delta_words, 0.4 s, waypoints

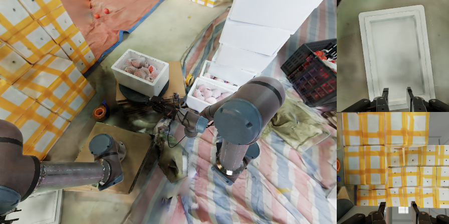R -102 620 394, -89 1 46, 0 -100 1, 42. L -763 883 -132, 0 100 0, -8 0 100, 32. Camera 1061, 1 88 47, 100 -1 0

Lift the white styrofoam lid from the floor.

R right 0 close 1 L left 52 down 45 near 67 ccw 7
